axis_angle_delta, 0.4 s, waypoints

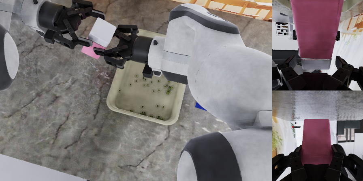R 556 239 153, 0 98 -19, -100 0 1, 56. L 557 250 209, 0 -100 0, 100 0 -1, 85. Camera 173 3 871, 35 12 -93, 33 -95 0

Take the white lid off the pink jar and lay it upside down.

right position: -0.1 -0.1 0.1; rotation: -0.82 -0.37 0.43 0.1; gripper: 1.6
left position: -0.1 0.1 0.0; rotation: -0.45 -0.82 -0.34 0.7; gripper: 4.0
